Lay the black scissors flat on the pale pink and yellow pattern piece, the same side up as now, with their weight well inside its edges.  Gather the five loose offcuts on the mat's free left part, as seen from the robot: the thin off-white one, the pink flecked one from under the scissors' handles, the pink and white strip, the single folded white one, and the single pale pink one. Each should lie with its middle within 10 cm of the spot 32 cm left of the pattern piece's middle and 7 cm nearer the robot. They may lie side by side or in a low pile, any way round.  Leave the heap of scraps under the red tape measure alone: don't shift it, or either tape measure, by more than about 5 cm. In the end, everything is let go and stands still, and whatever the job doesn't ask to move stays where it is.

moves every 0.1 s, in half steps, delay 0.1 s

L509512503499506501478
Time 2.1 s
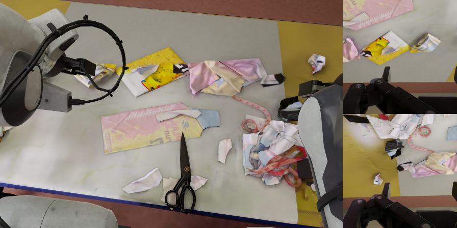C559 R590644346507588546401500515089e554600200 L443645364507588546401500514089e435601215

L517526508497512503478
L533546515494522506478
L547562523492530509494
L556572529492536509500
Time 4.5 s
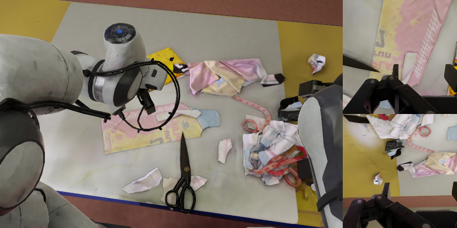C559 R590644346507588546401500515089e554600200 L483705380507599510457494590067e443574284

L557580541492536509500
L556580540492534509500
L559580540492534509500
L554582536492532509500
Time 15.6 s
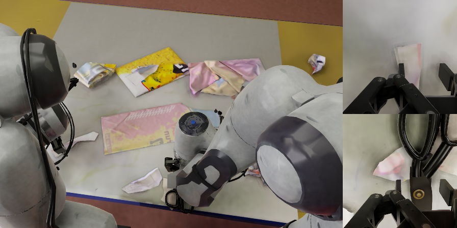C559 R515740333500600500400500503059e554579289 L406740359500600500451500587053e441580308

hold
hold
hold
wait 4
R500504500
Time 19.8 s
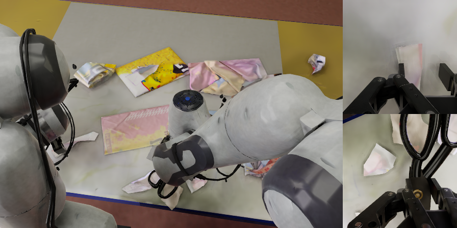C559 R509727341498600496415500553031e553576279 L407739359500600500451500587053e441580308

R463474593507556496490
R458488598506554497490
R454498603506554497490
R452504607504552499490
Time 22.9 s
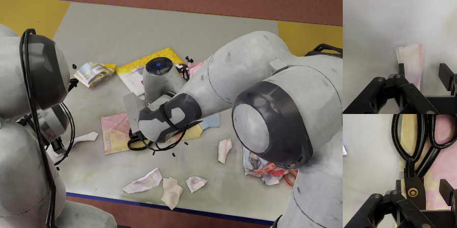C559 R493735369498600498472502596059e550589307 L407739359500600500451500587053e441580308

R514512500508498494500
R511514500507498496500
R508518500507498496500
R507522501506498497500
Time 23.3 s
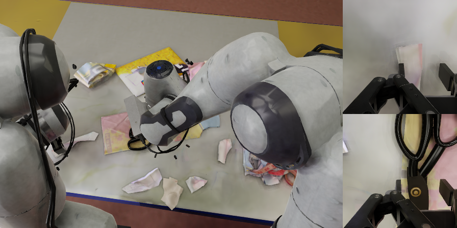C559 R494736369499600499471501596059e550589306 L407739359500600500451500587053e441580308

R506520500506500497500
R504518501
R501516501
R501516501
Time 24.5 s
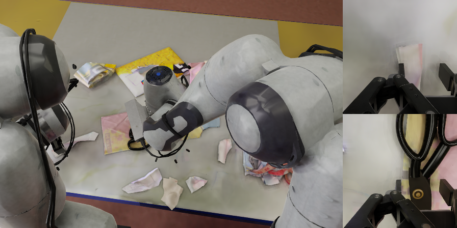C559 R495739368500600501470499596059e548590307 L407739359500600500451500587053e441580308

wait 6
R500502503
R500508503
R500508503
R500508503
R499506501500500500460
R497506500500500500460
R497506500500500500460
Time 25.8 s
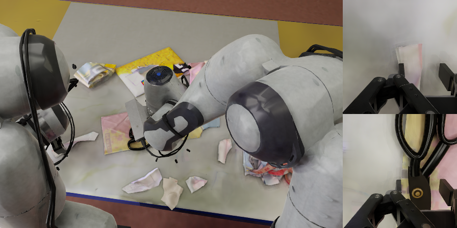C559 R495739369500600502470499596050e548590307 L407739359500600500451500587053e441580308

R497504500500500500460
R501506499499500499470
R501504499497500500471
R501504499497500500471
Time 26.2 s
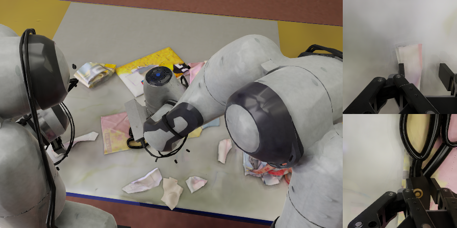C559 R495739369500600502470498595030e548590307 L407739359500600500451500587053e441580308

R501504499
R501504499
R501504499
R501504499
R501504499
R501504499
R501504499
R501504499
R501504499
R501504499
R501504499
R501504499
R501488499497504500490
R501472499497506500490
R496454513497512500490
R489436526499516501490
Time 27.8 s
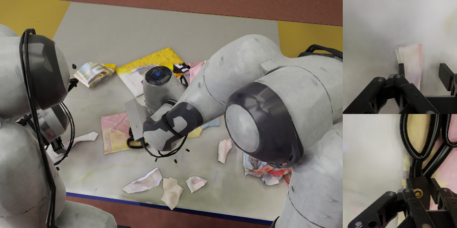C559 R495739369501600501471499596030e548590307 L407739359500600500451500587053e441580308

R482442541500516500490
R477452547501514501475
R475468540501512501482
R475480529500510503491
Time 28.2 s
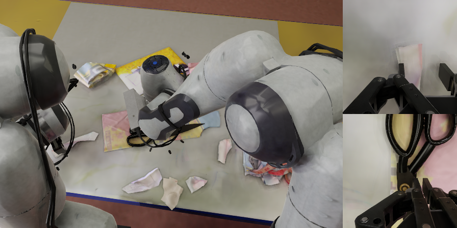C559 R494734375501600501477499597005e548590308 L407739359500600500451500587053e441580308

R500500500500500500500
R500500500500500500500
R501496499
R496486501
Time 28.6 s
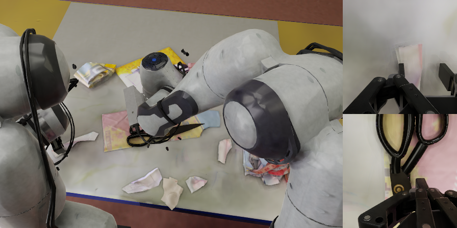C559 R494736377502600500479500598000e548592309 L407739359500600500451500587053e441580308

R493482502
R492480503
R492480503
R493480504
R493480504
R497482503
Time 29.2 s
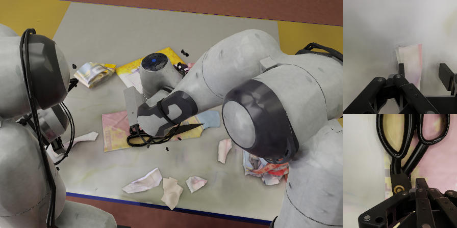C559 R494736377502600501479500598000e548592309 L407739359500600500451500587053e441580308

R500484500
R503486497
R504490496
R506494491
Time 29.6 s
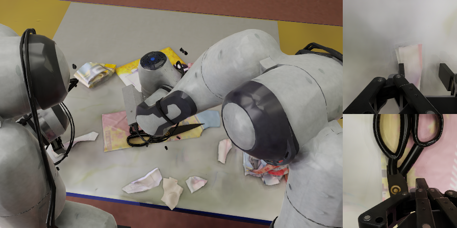C559 R493734378501600502479498598000e547591309 L407739359500600500451500587053e441580308

R507498490
R505502489
R506502491
R503500494
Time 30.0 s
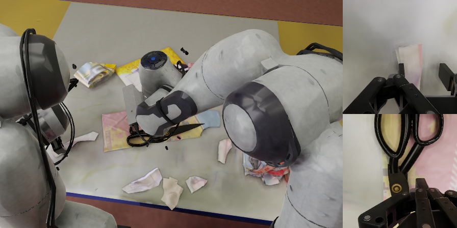C559 R493734377501600502479498598000e547591308 L407739359500600500451500587053e441580308

hold
hold
hold
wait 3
R500502494500500500540
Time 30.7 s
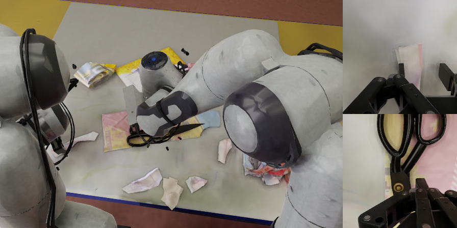C559 R494734377502600502479499598000e547591307 L407739359500600500451500587053e441580308

R500502489499500501540
R500504477499502501540
R499502469497502503534
R499504463497502503520
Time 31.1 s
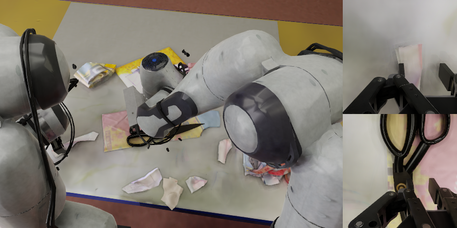C559 R494734375501600501479500598041e548590307 L407739359500600500451500587053e441580308

R499506460499502504508
R498514470
R497518480
R497520489
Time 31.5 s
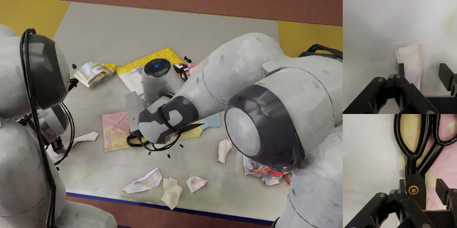C559 R495736370500600500479500598049e548589306 L407739359500600500451500587053e441580308

R496520496
R494524500
R494526503
R493530504
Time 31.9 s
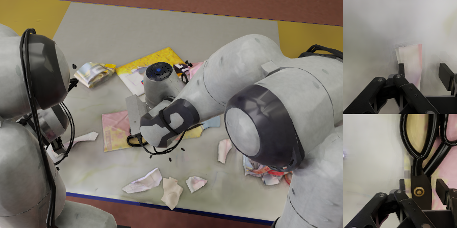C559 R495737369500600500479500598049e548589306 L407739359500600500451500587053e441580308

R490532504
R489530506
R489528506
R489526509
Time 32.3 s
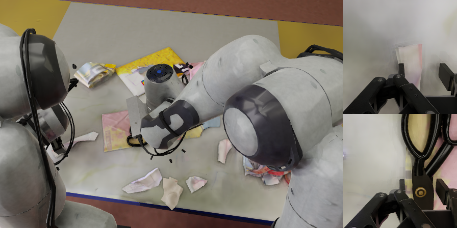C559 R495738368500600500479500598049e547590306 L407739359500600500451500587053e441580308

R489524509
R489522509
R489522509
R489522509
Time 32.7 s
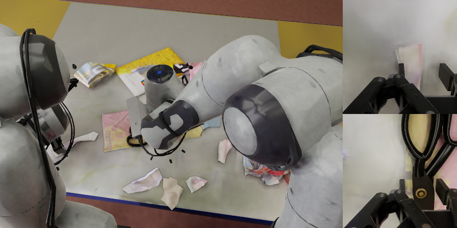C559 R495739368499600500479500598049e547590307 L407739359500600500451500587053e441580308

R493516510
R495510511
R496502510
R499502507
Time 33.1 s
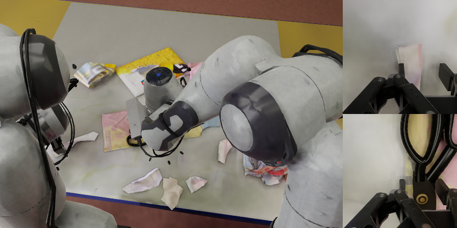C559 R494741369499600500480500598049e547592309 L407739359500600500451500587053e441580308

R499500504
hold
hold
hold
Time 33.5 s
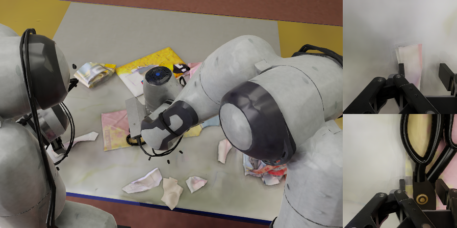C559 R494741369499600500480500598049e546592309 L407739359500600500451500587053e441580308

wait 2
R501498501
R501494504
R501494504
R500496503
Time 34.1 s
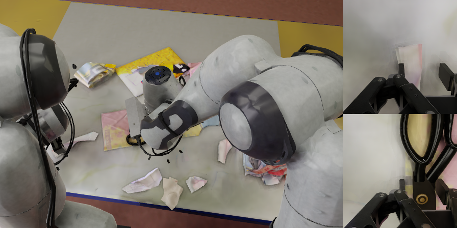C559 R494741370500600500480500598049e546592309 L407739359500600500451500587053e441580308

R501496501
R501496501
R501496501
R501496501
R501496501
R501496501
R500496500
R500496500
R501496499
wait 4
R501496499500500500460
R501494499500500500460
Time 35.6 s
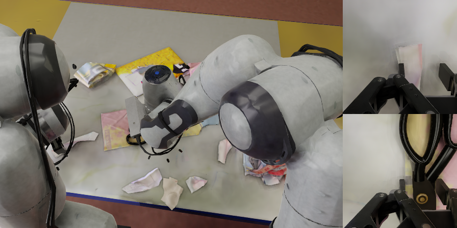C559 R494741370500600500480500598049e546592309 L407739359500600500451500587053e441580308

R501494499500500500460
R501500496499500499469
R501498496500500500470
R501498496500500500470
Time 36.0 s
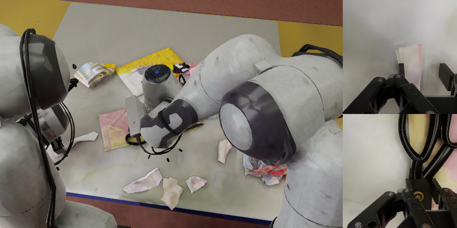C559 R494741370500600500480500598032e546592309 L407739359500600500451500587053e441580308

R501498496
hold
hold
hold
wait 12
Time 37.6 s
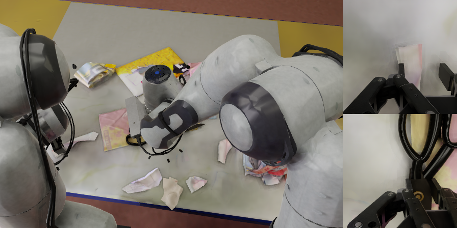C559 R494740370500600500480500598032e546592309 L407739359500600500451500587053e441580308

hold
R497500503
R497498503
R497494503
R497488503
R497480503
R497472503
R497464503
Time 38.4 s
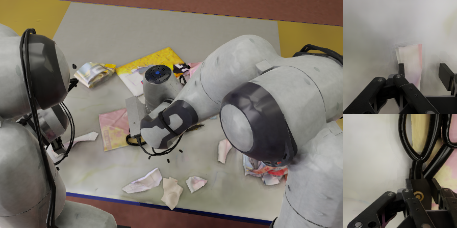C559 R494740370500600500481500598032e547591308 L407739359500600500451500587053e441580308

R500458503
R500466503
R503474503
R503484503
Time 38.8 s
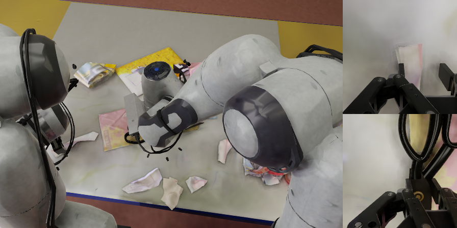C559 R494736370500600501481499598032e547589306 L407739359500600500451500587053e441580308

R503492503
R501494504
R501494504
R500494506
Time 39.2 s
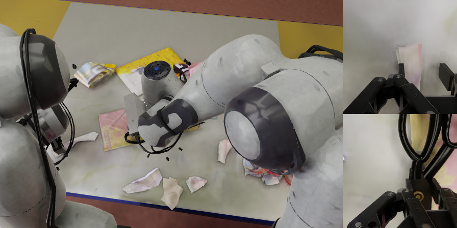C559 R494735369500600500480500598032e547589305 L407739359500600500451500587053e441580308

R500494506
R499494504
R497496506
R496498504
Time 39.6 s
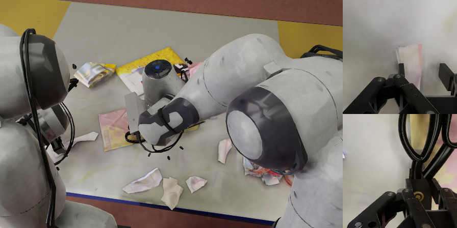C559 R494734369500600500480500598032e548588305 L407739359500600500451500587053e441580308

R497500503
R497502503
R497502503
R497502503
R497502503
R499502501
R499504501
R499504501
R499504501
R494504509
R490504516500498500490
R485506530500496500490
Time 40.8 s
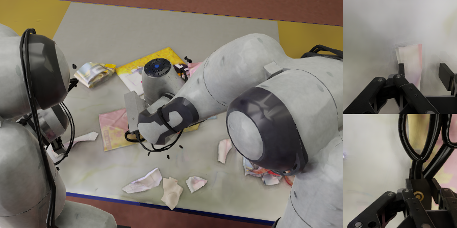C559 R494734370500600500480500598032e548588304 L407739359500600500451500587053e441580308

R478508540497494500490
R473512549497494500490
R468518553499494501490
R467526551499494501490
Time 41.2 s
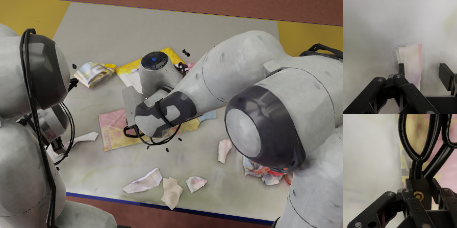C559 R492732376500600500477500597032e547590307 L407739359500600500451500587053e441580308

R471532544499494501490
R481532534
R488536524
R495538517
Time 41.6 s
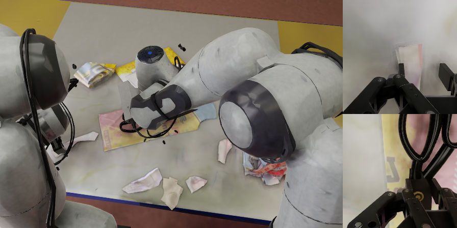C559 R489734380499600500475500597032e546593310 L407739359500600500451500587053e441580308

R497538511
R499530510
R499530510
R500530511
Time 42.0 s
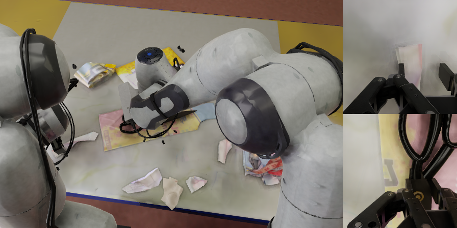C559 R488737380499600498475501597032e546595312 L407739359500600500451500587053e441580308

R500530511
R499532513
R499528513
R497524514
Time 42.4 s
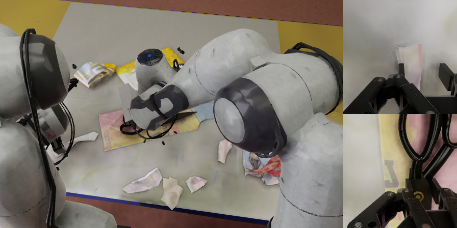C559 R488739380499600498476502597032e545596313 L407739359500600500451500587053e441580308

R497520514
R499518513
R499518513
R499518513
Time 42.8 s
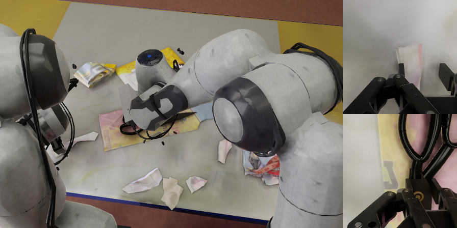C559 R488739380499600498476502597032e545597314 L407739359500600500451500587053e441580308

R500516511
R502514510
R502508507
R503506503
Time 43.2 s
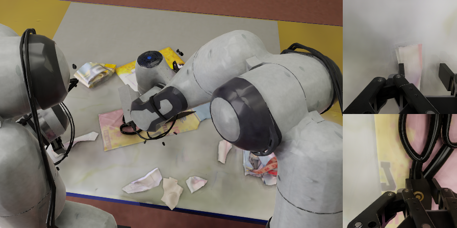C559 R488741382499600499474500597032e544597314 L407739359500600500451500587053e441580308

R503506500
R501506499
R501506499
R503506497
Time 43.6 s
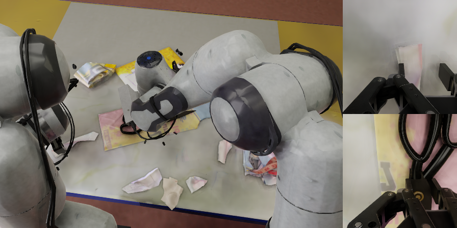C559 R488741382499600500474500597032e544598315 L407739359500600500451500587053e441580308

R503506497
R503506497
R503506497
R503506497
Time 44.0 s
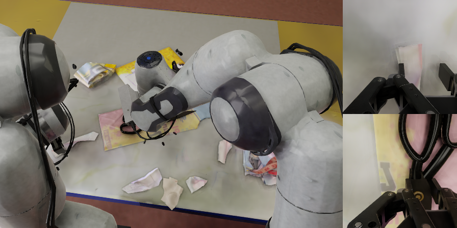C559 R488741382499600500475500597032e544598315 L407739359500600500451500587053e441580308

R503506497
R503506497
R503508494
R505508489499502499490
R508508483499504499490
R510508476499506499490
R512508470499506499490
R514508469499506499490
R516508463499506499490
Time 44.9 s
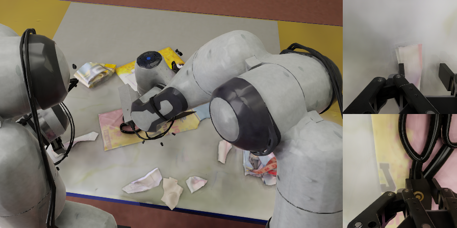C559 R488741382499600501477499597032e544598315 L407739359500600500451500587053e441580308

R518508456499506499490
R518508456
R519506452497504497490
R522506449494504497490
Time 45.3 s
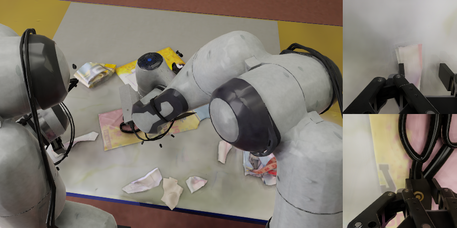C559 R488741382499600502479498598032e544597314 L407739359500600500451500587053e441580308

R522506449494504497490
R522506449494502497490
R522506449494502497490
R522506449494502497490
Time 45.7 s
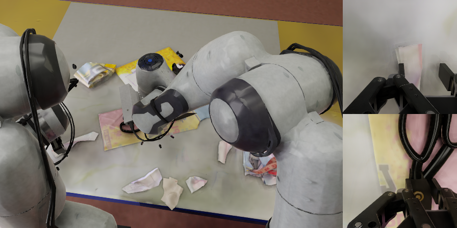C559 R488741382498600502481497598032e544597314 L407739359500600500451500587053e441580308

R522506449494502497490
R522506449493502496490
R522506449493502496490
R522506449493502496490
R522506449493502496490
R522506449493500496490
R522506449493500496490
R522506449493500496490
R522506449493500496490
R500500500500500500490
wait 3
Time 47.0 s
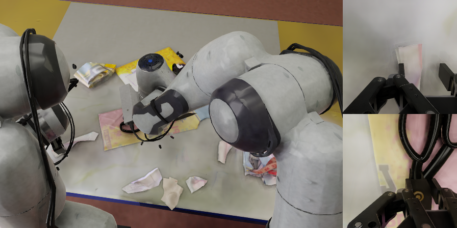C559 R488741382498600503481497598032e544597314 L407739359500600500451500587053e441580308

hold
R500498500500500500518
R500498500500500500518
R500496500500500500518
